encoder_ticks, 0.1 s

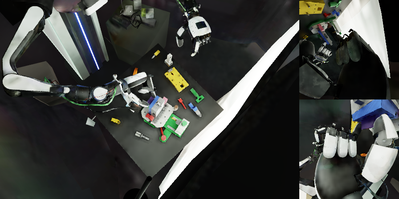R joints -20 -61 59 -87 29 -57, 473 -52 150, 45 7 -89, 12 -99 -1, 30, tips 37 102 70, 39 46 75, 22 74 5, 36 74 -9, 47 74 -25. L joints 71 -34 53 -15 -63 30, 419 240 146, 8 -88 -46, 98 -2 21, 60, tips 43 -115 77, 41 -29 81, 28 -73 16, 41 -70 3, 56 -67 -11. Camera 691 -271 1244, -19 19 -96, 70 71 0
1822,1358,2715,1055,2380,1402,30,37,102,70,39,46,75,22,74,5,36,74,-9,47,74,-25,2858,1665,2653,1873,1333,2394,60,43,-115,77,41,-29,81,28,-73,16,41,-70,3,56,-67,-11

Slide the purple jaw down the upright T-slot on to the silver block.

1806,1351,2722,1076,2383,1378,0,37,102,70,39,45,75,22,74,5,36,74,-9,47,74,-25,2858,1665,2653,1873,1333,2394,62,43,-114,77,41,-30,81,28,-73,16,41,-70,3,56,-67,-11
